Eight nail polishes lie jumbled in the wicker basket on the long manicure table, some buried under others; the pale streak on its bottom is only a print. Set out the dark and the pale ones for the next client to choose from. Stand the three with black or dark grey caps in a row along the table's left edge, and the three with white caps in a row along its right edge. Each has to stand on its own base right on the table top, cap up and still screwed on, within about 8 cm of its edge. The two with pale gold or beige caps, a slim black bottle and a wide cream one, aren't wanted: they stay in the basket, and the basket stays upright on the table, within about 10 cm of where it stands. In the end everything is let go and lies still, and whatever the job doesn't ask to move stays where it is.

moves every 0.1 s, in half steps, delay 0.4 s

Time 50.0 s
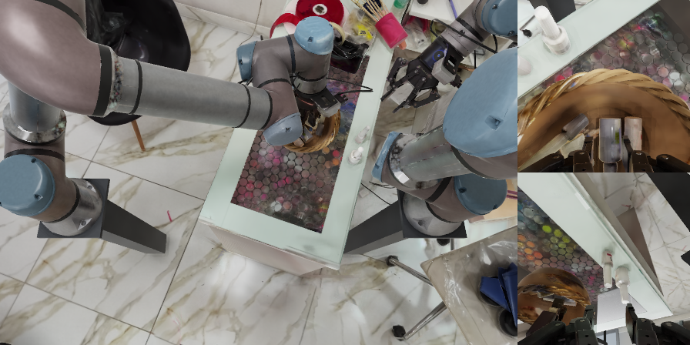C571 R582687358444572459559501419037 L534712355507599486416498445033

L500528496
L502528496
L500522496
L500516498
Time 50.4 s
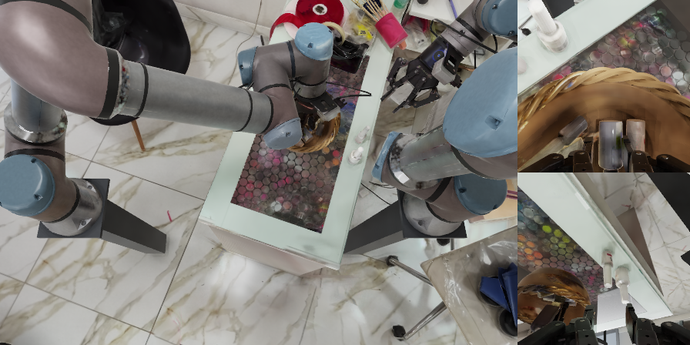C571 R582687358444572459559501419037 L534715355507599486416498445033

L498512498500500502468
L498512498500500502468
L496510498500500502468
L498508498
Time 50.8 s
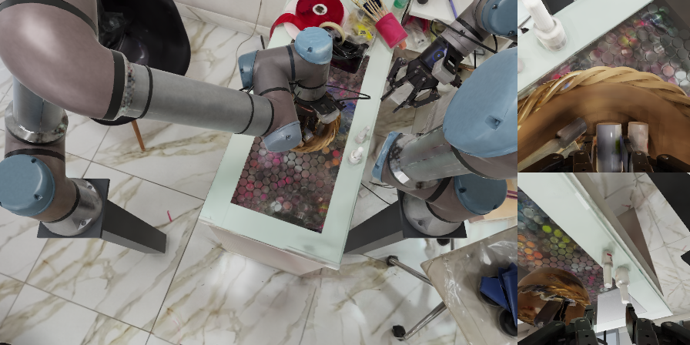C571 R582687358444572459559501419037 L535717354507599486416499445033

L498508498500500502473
L498508498500500502473
L498508498500500502473
L498508498
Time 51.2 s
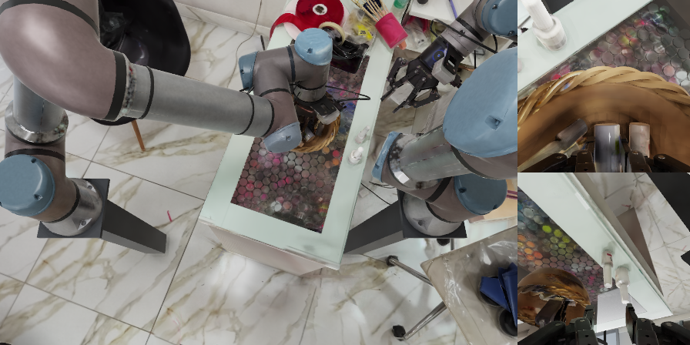C571 R582687358444572459559501419037 L535718354507599486416499445028

L498506498
L498506498
L498506498
L498506498
L498490500
L498472500
L496434500
L498394502
L492362508500504496490
L483344515502508492490
L465360532511534471490
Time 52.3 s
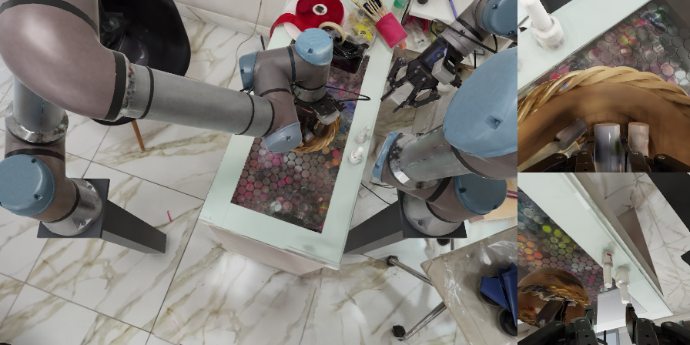C571 R582687358444572459559501419037 L534717354506599486416498445028

L448382546518556451490
L437418557533580434490
L433446561544596422490
L431468561558604419490
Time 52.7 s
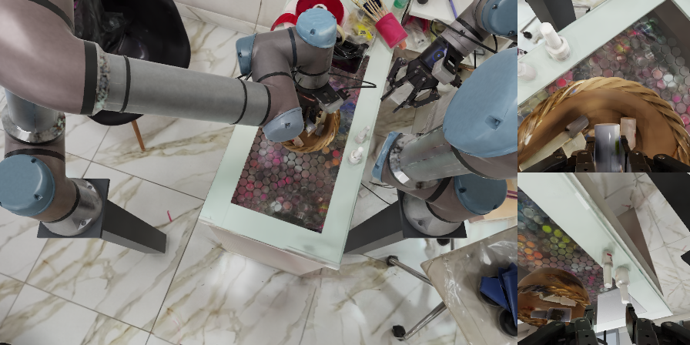C571 R582687358444572459559501419037 L533703355508599486415499447028

L431482561568606417490
L431492561580604418490
L429498559590600420490
L431506559601592423490
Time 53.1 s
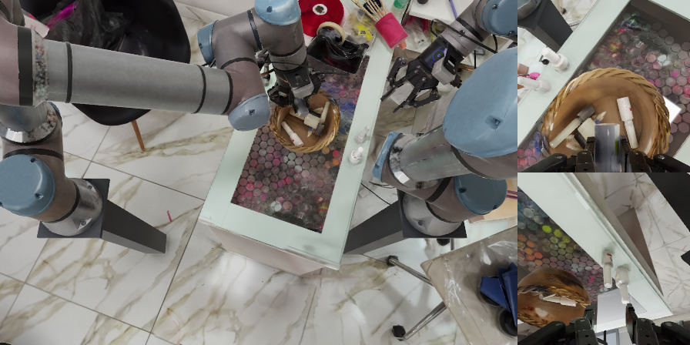C571 R582687358444572459559501419037 L527691361528595492407526475028

L431510557607584425490
L430520555613574431490
L432526551617566434490
L436536549623556438490
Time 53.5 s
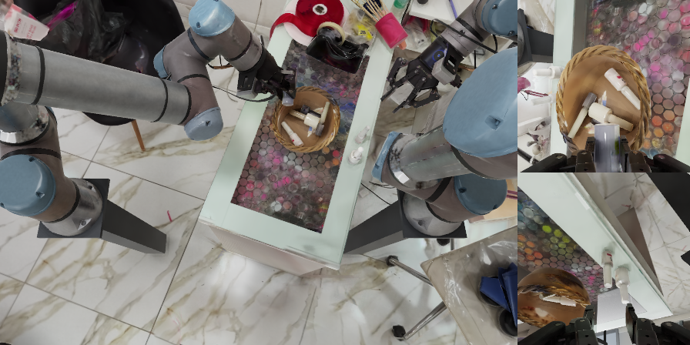C571 R582687358444572459559501419037 L520690369558581500422556527028

L438546545627548440490
L442568541622536446490
L444590539616528451490
L453604530586516464490
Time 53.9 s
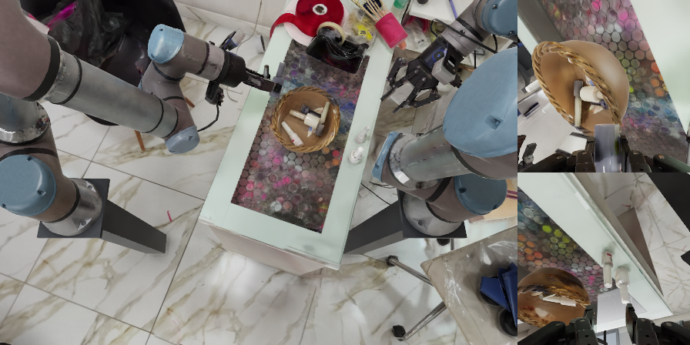C571 R582687358444572459559501419037 L513692376582557509456551574028

L463612522559510475490
L473600513533504486490
L482584507518502493490
L490558504508500498490
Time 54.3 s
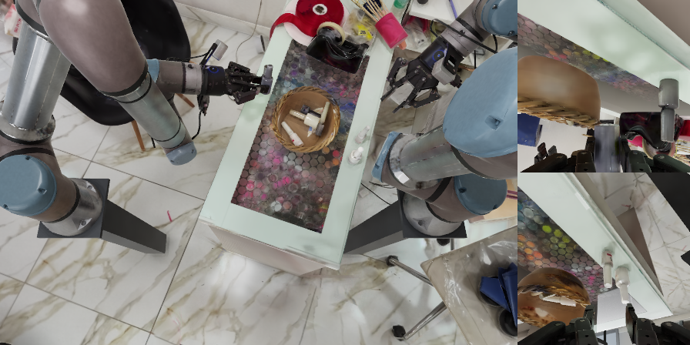C571 R582687358444572459559501419037 L507699381594530515480515597028

L496538502
L498522502
L500514500
L500508500
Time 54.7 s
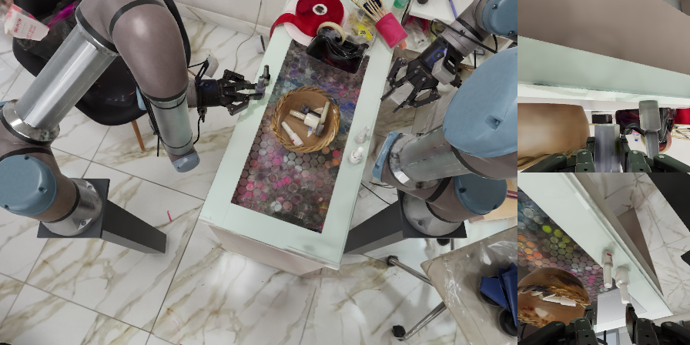C571 R582687358444572459559501419037 L503710383597519517483497599028

L500506500
hold
hold
hold
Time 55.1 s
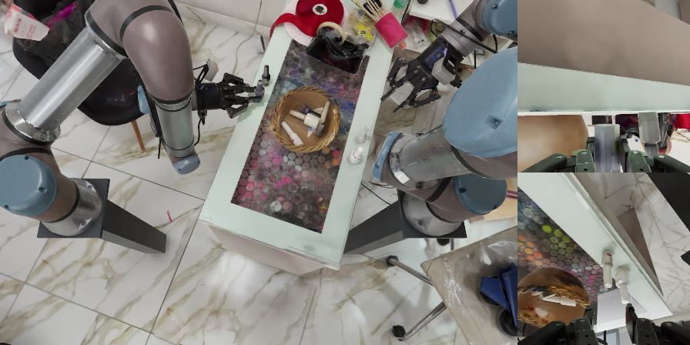C571 R582687358444572459559501419037 L503713384597519517483496598028

hold
hold
hold
R482502503506494502500 L500502500
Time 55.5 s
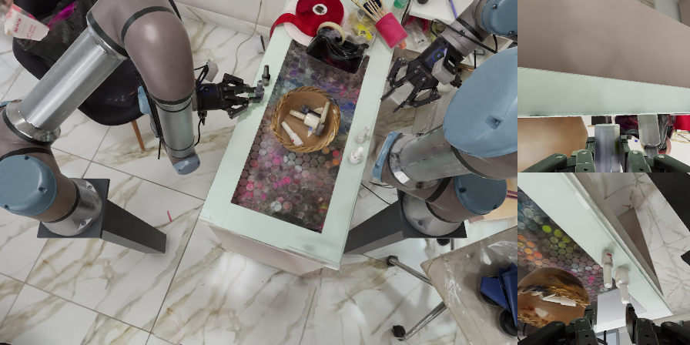C571 R582687358444572459559501419037 L503714384597519518483496598028

R462502506512486505500 L500504500500500498490
R438502509533454518500 L500506500
R422502510553426530500 L500508500
R420500510570400539500 L500508500
R422500512582382546500 L500506500
R430498511584370550500 L500504500
R436498511587364552500
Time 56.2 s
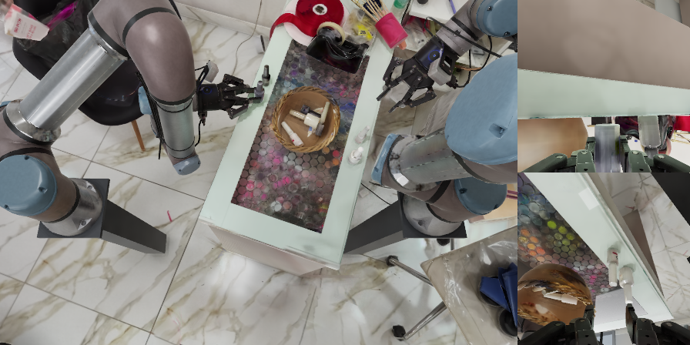C571 R579687359445573459565507424037 L503714384597518518483497598028

R440498509585360554500 L500502500500500498524
R442498509583356554500 L500500500500500498524
R442498509579354554500 L500500500500500498524
R442498509577352554500 L500500500500500500524
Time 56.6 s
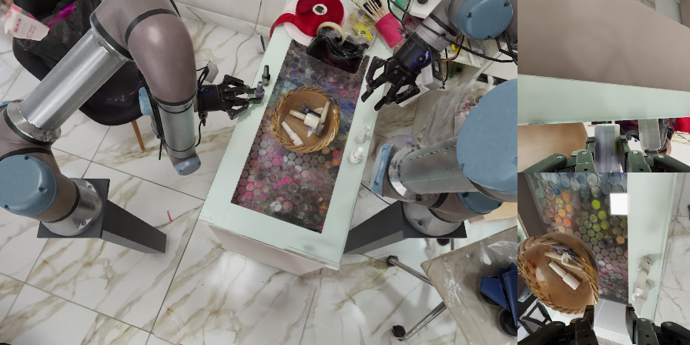C571 R569687360450576459586538467037 L503715384597518518483497598028

R442498511573352553500 L486488499500500500516
R444498511569350553500 L474478497
R444498511567348553500 L448456492
R444498509563348553500 L427434487
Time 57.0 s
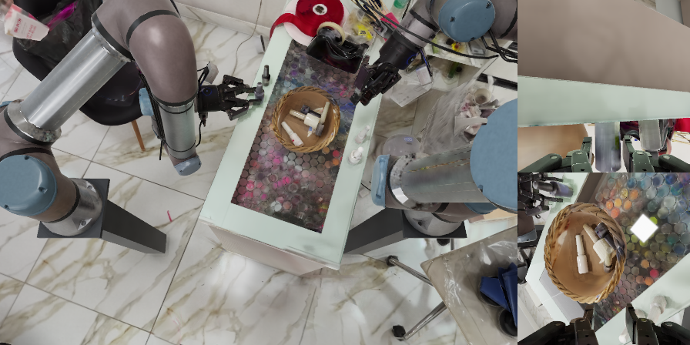C571 R562686360457580459575557534037 L503715383597517518483497598043

R444498509559346553500 L415428486
R444498509556344551500 L411426484
R444500509552342552500 L421438486
R444500509550342552500 L433448487
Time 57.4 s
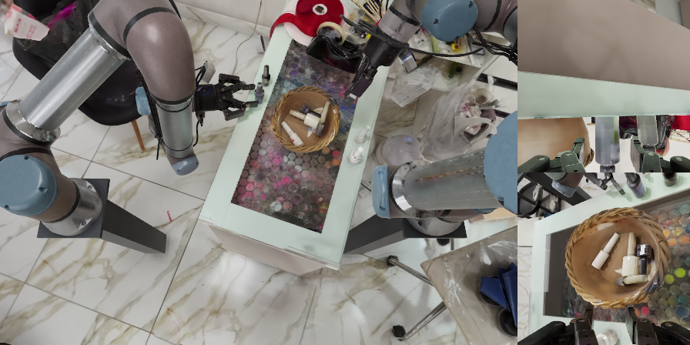C571 R556686361465584459524551583037 L500713383597518518483497598052

R444500509546340552500 L454464492
R444502511542340552500 L472476495
R444502511538338552500 L484486497
R442504511536338550500 L492492498
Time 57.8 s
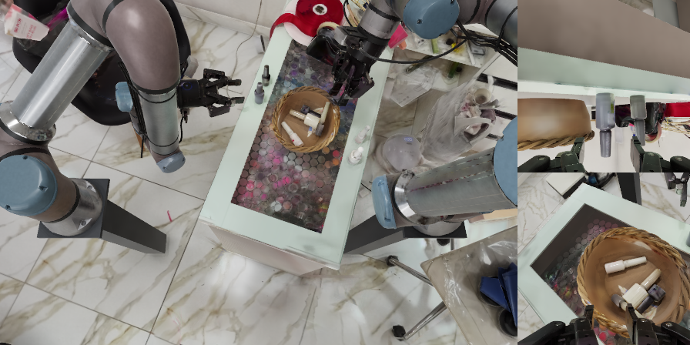C571 R549686362473587459458527586037 L490705381597517518483497598052

R436508511532336551500 L496494498
R428512511530336549500 L498496500
R422528506524358543500
R416544502518378535500
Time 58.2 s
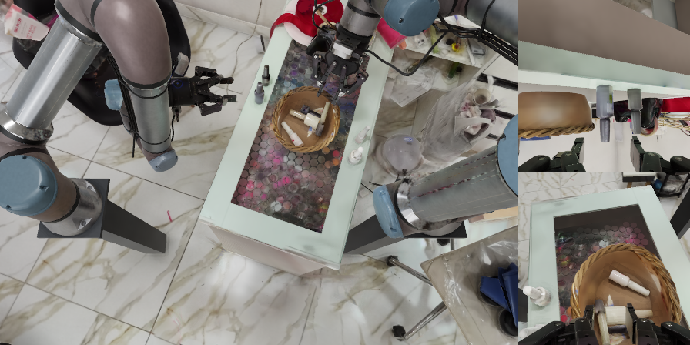C571 R543686363481590460410500543037 L486702381597517518483497598052

R432552495511416524500
R449554490507448516500
R468542491504472508500
R482528493502486504500
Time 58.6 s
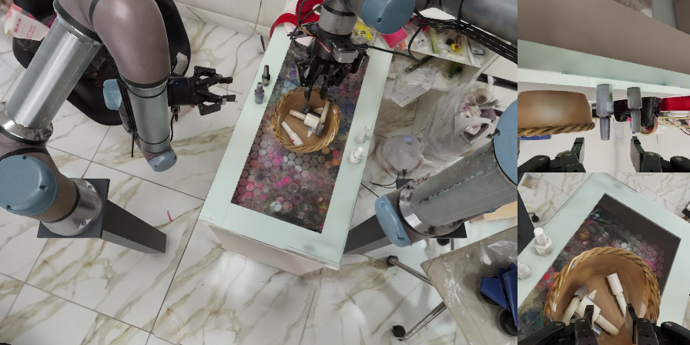C571 R535688364489592462405479478037 L485702381597517518483497598052

R492518494500494502500
R496510496
R498506498
hold
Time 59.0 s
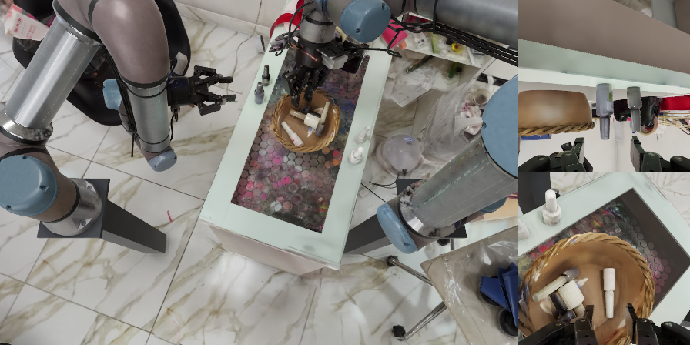C571 R529693364492592462417473452037 L485701381597517518483497598052

hold
hold
hold
hold
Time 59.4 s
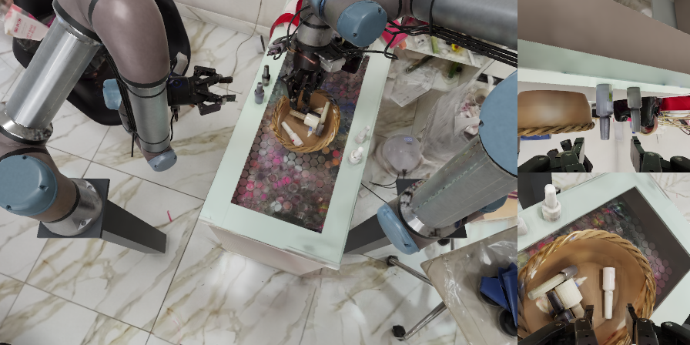C571 R528695363492592462418472450037 L485702381597517518483497598052

hold
R503514486498500498490
R507528474498500498490
R508552456496502498490
R509570442494502498490
R507580440494502498495
R505582442496502498500
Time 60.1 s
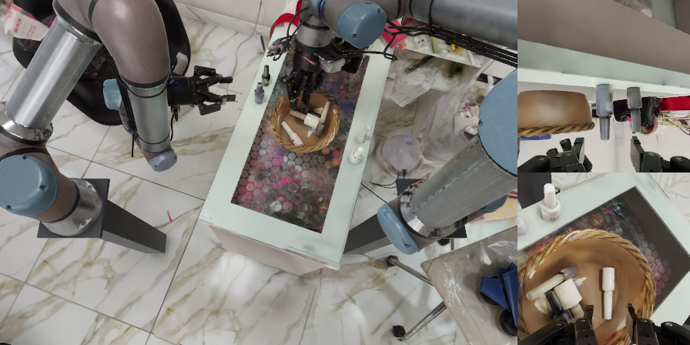C571 R528696363492592462418472450037 L485702381597517518483497598052

R502576452
R500568460
R499554470
R499544476
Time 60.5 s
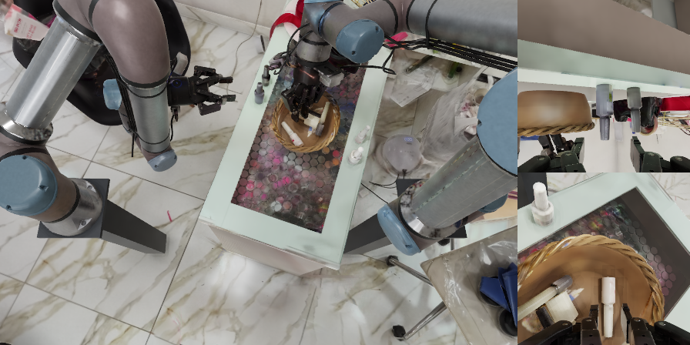C571 R529703357492591460417472451027 L485702381597517518483497598052

R497534482
R497528486
R497524488
R498522490
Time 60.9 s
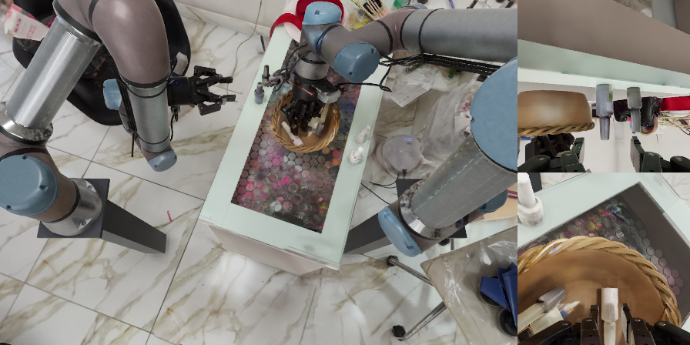C571 R529711352493591459417472452027 L485702381597517518483497598052

R500516494
R500510496
R500506498
hold
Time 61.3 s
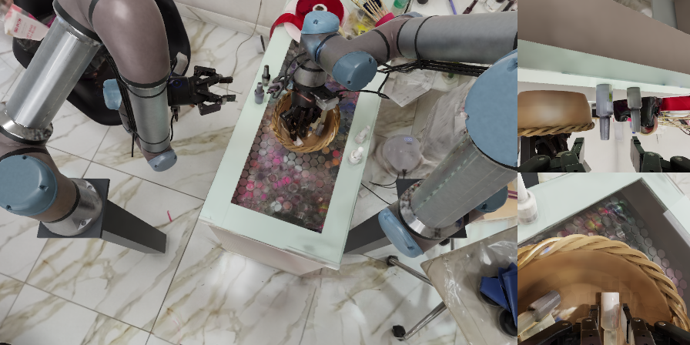C571 R528715350493591459417472452027 L485702381597517518483497598052

hold
hold
hold
hold
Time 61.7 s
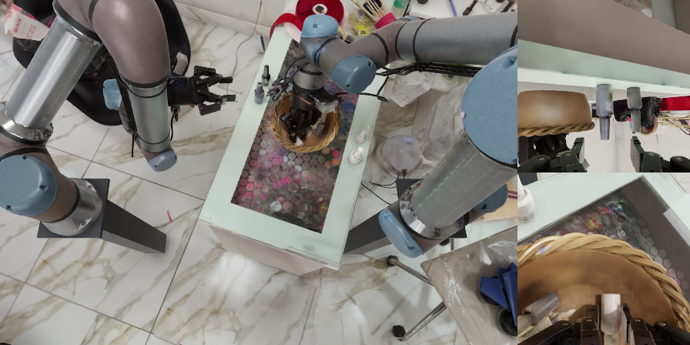C571 R528717349493591459417472452027 L485702381597517518483497598052

R500502500
R500502498
R500504498
R500504498
R500504498
R500504498
R500504498
R500504498
R500500500
hold
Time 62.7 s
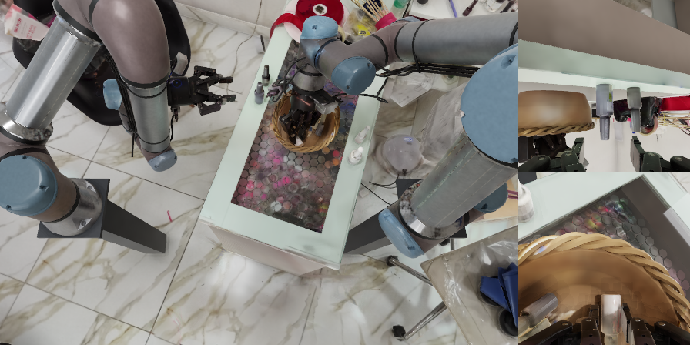C571 R528717349493591460417472452027 L485702381597517518483497598052

hold
hold
hold
hold
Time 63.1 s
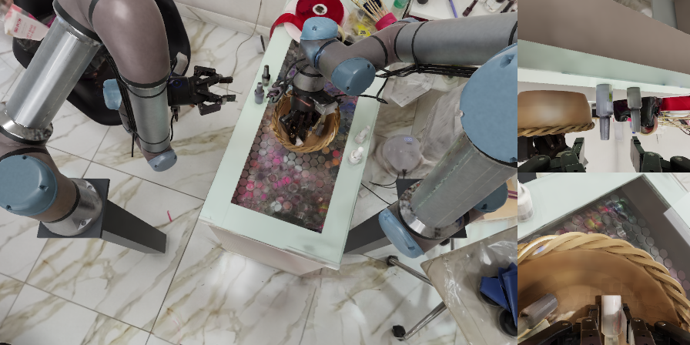C571 R528718348493591459417472452027 L485702381597517518483497598052

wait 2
R500500500500500500473
R500500500500500500473
R500500500500500500473
hold
R500500500500500500478
R500500500500500500479
R500500500500500500479
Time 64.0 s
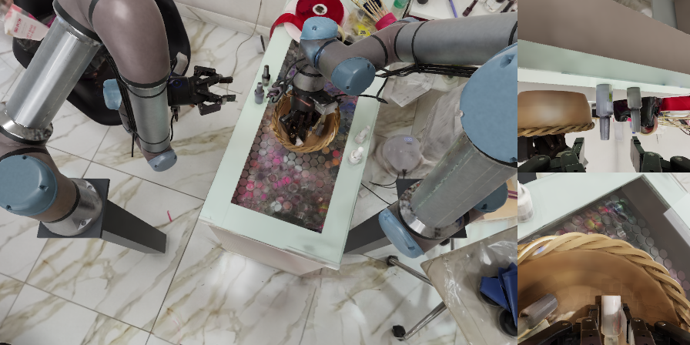C571 R528718348493591459417472452025 L485702381597517518483497598052

hold
R500484500
R502466502
R512428505
R523396511
R541366516500498506490
R557346521500494510490
R579362526504482536490
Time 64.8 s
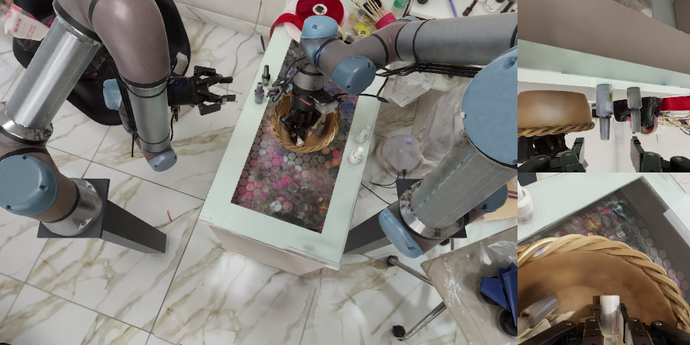C571 R528716349493591459417472452022 L485702381597517518483497598052

R597384529507470562490
R608420531514460585490
R611450529521452603490
R607474529531452611490
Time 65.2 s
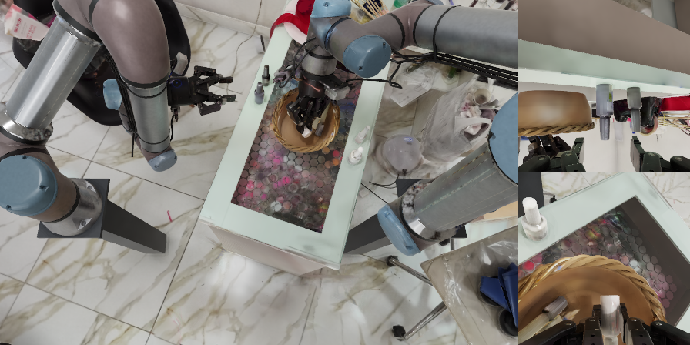C571 R533702351491591459418470451022 L485702381597517518483497598052

R603488529539452614490
R603500529547456616490
R606506531556458618490
R608516533566462621490
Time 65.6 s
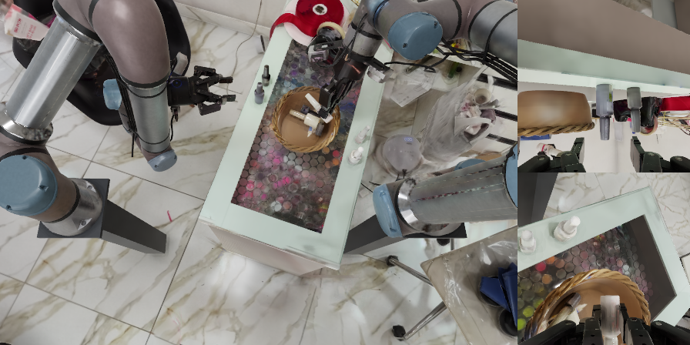C571 R545690354470586460438450439022 L485702381597517518483497598052

R612524535576466625490
R614540537588472630490
R616554537600478635490
R612582537602486627490
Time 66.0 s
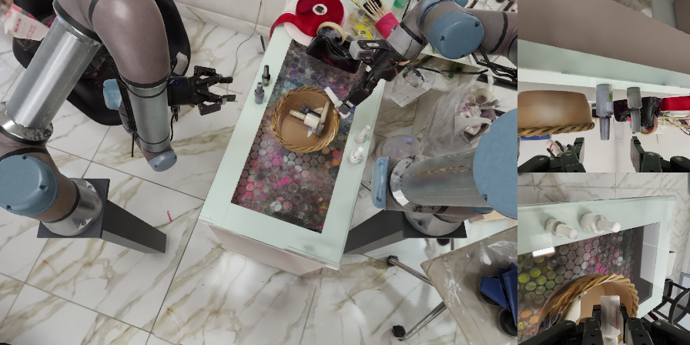C571 R556690358444574463472441424022 L485702381597517518483497598052

R610608535602492621490
R593622528587498600490
R577634522570502579490
R555624513553504556490
